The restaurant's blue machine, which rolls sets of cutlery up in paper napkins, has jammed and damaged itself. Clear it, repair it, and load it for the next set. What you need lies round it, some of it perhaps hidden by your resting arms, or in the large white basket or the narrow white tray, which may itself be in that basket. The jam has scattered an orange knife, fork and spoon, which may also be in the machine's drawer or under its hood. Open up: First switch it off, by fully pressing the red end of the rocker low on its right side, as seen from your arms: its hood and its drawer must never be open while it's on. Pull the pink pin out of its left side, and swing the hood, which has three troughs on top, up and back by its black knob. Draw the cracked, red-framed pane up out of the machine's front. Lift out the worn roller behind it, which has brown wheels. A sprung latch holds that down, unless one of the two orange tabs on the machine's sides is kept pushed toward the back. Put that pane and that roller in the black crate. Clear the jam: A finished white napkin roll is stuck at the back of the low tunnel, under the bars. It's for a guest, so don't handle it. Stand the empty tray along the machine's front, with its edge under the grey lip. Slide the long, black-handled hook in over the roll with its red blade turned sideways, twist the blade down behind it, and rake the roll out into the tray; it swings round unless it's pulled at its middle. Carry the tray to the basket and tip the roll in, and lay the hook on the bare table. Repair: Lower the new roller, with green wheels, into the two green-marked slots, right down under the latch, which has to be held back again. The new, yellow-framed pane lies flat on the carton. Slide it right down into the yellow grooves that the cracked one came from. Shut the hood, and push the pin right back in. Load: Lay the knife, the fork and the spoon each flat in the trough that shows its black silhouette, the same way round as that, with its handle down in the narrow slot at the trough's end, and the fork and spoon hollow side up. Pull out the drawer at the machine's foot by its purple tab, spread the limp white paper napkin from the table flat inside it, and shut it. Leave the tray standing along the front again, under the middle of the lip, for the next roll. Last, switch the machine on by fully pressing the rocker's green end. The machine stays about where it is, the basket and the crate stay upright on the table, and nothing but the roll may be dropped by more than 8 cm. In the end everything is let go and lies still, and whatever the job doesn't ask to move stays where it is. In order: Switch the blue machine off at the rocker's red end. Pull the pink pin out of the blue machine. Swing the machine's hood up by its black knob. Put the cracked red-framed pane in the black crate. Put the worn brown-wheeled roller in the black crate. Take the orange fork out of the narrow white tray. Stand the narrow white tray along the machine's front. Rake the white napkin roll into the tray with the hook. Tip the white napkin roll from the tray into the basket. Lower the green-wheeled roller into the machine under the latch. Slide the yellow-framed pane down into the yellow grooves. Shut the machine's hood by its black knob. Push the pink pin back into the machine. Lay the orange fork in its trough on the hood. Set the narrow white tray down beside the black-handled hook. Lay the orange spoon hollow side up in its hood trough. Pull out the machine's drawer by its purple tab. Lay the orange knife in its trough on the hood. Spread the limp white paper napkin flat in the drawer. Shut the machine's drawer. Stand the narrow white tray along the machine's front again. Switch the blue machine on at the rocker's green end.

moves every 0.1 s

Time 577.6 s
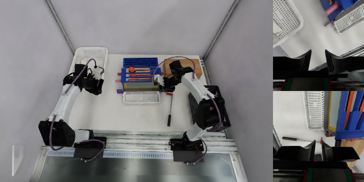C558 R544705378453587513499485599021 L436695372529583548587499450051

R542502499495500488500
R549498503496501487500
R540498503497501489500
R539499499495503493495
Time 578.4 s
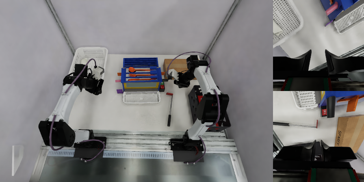C558 R570702385462591515509487599017 L436695372529583548587499450051

R527498497490508513500
R519498497492506512500
R522498498491509515500
R516498495491509518500
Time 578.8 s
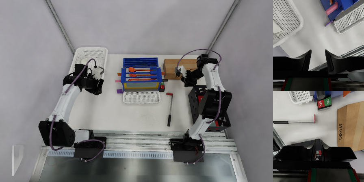C558 R579702387456588516519492598017 L436695372529583548587499450051

R512496499491511522494
R513498501491514524494
R502500502491514525495
R490501505492514526500
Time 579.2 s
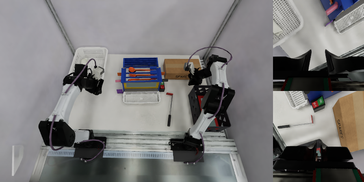C558 R586702391441579519533502594010 L436695372529583548587499450051

R472503509493514527500
R460506514494515528500
R465506512495512522500
R460510511495511521500
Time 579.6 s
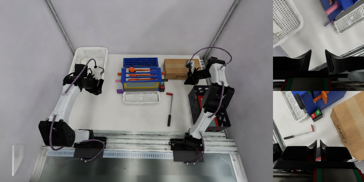C558 R579704395429566525543512589010 L436695372529583548587499450051

R455508514497510519500
R449511515498511520500
R460502512499508515500
R462494516503509515500
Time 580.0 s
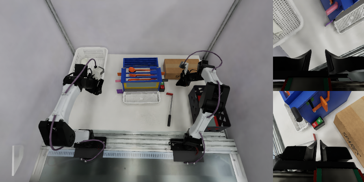C558 R568711398423557528548523585010 L436695372529583548587499450051

R463491519504510515500
R460496516503510516500
R466495512502507513500
R471493513503506512500
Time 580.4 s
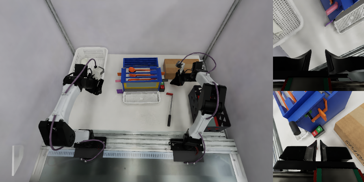C558 R558713402420549536553527581010 L436695372529583548587499450051

R476491512503506511500
R477492509503505510500
R476492506502504510500
R482490504502502507500
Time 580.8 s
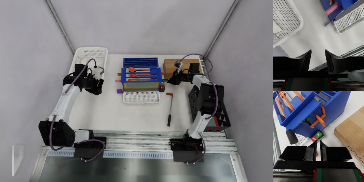C558 R554714405420544540555529578010 L436695372529583548587499450051

R485490502502502507491
R486490501502502506491
R484494499501501506500
R483495498501501506500
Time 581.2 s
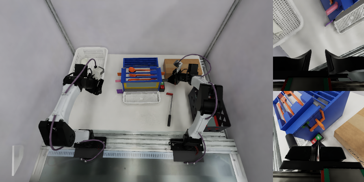C558 R551714407419539544556531577000 L436695372529583548587499450051

R484494499501501505500
R486496499500501505500
R489496498500501504500
R491497497
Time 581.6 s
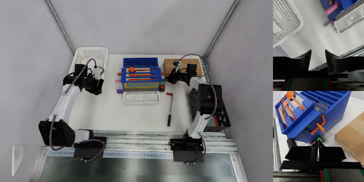C558 R549713409418536545556531577000 L436695372529583548587499450051

R493499494
R493499494
R493500493
R493500493
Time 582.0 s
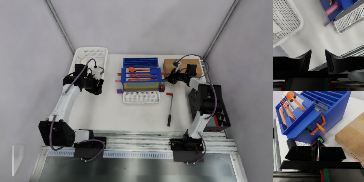C558 R548713408418535545556532576000 L436695372529583548587499450051

R495499494
R497496497
R500494500
R500494500
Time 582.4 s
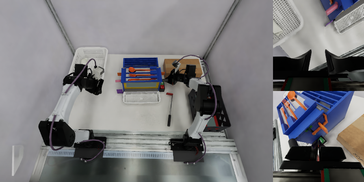C558 R547713407418535545556533576000 L436695372529583548587499450051

R500498500
hold
R500502499
R500502499
R500502500
R500502500
hold
hold
R500502500
R500502500
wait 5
R499509499
R499516499499498500500
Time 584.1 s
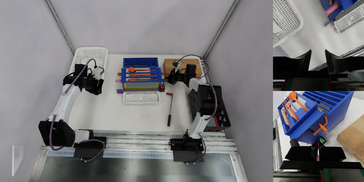C558 R547712407418535545556532576000 L436695372529583548587499450051

R499524499
R498530499
R498525499
R499520500502498500500
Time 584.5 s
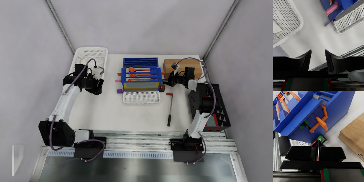C558 R547720406417536543555536575000 L436695372529583548587499450051

R499515502504498499500
R499516502504498499500
R499518501503498499500
R499517501503499500500
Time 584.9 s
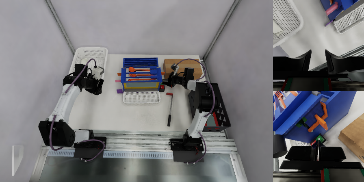C558 R546721407416534543554534577000 L436695372529583548587499450051

R500519501
R501522500
R502524499
R502523499498501498500
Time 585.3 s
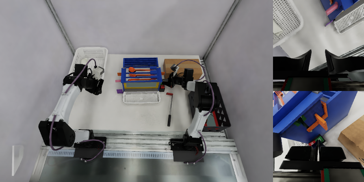C558 R546723407416532543553531579000 L436695372529583548587499450051

R502521498497501498500
R502521497496501498500
R503521497495502497500
R503521497495502497500
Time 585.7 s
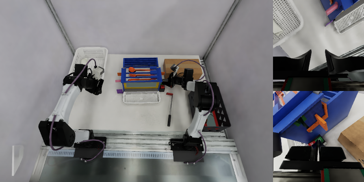C558 R546723408415531543552531580000 L436695372529583548587499450051

R503521497495502497500
R503521496495502497500
R503521496495502497500
R503521496495502497500
R503521496495502497500
R503521496495502497500
R504514496495502497500
R505507495495502497500
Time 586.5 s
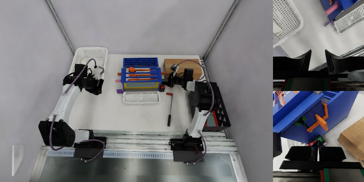C558 R546723408415531543551530580000 L436695372529583548587499450051

R507496494495502497500
R509484493494503497500
R517472490495503497500
R524460489497503498500
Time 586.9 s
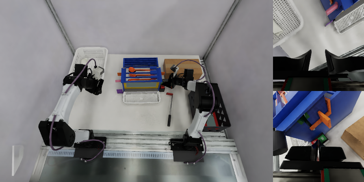C558 R546722404415535540552536578000 L436695372529583548587499450051

R537450484501504495514
R547445478502505492507
R539451471501507486513
R528460467498508481500
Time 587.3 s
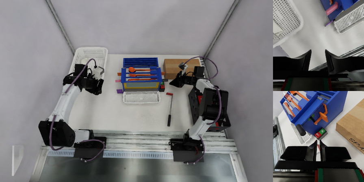C558 R557710399420539545558534574008 L436695372529583548587499450051

R518472465495509478516
R516479465493511476510
R516484466491512475516
R517485466491513474510
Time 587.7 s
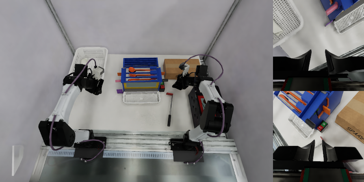C558 R561702389433556548569525567026 L436695372529583548587499450051

R515489476494510480507
R516487479495511481510
R516486483496511483509
R515483483497511483507
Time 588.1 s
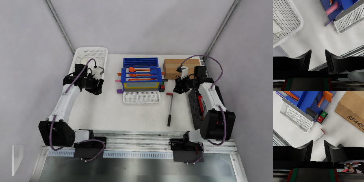C558 R563702380448571547578517561041 L436695372529583548587499450051

R512481490499509487500
R513480492500509489510
R512482494500508490509
R511483494500508491507
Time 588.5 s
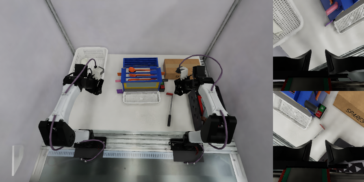C558 R565700375459579546582510556051 L436695372529583548587499450051

R509481494502507491500
R509480495503507492500
R509480496503507492500
R509480496503507492500
